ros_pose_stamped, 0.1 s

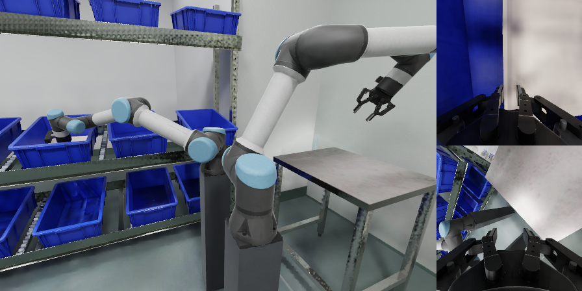R 583 -61 325, -39 35 -85, 64 -57 -52, 50. L -827 670 22, -5 36 -93, -11 93 36, 23. Camera -254 -767 445, 25 93 -28, 97 -26 0
right_pose: {position: {x: 0.5829, y: -0.0614, z: 0.3249}, orientation: {x: -0.878, y: -0.394, z: 0.109, w: 0.248}}
right_gripper: {position: 0.0498}
left_pose: {position: {x: -0.8273, y: 0.6697, z: 0.0224}, orientation: {x: 0.057, y: -0.981, z: -0.185, w: 0.013}}
left_gripper: {position: 0.0232}

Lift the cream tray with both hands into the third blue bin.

right_pose: {position: {x: 0.5829, y: -0.0616, z: 0.3250}, orientation: {x: -0.878, y: -0.394, z: 0.109, w: 0.247}}
right_gripper: {position: 0.0500}
left_pose: {position: {x: -0.8274, y: 0.6704, z: 0.0233}, orientation: {x: 0.057, y: -0.981, z: -0.186, w: 0.013}}
left_gripper: {position: 0.0452}
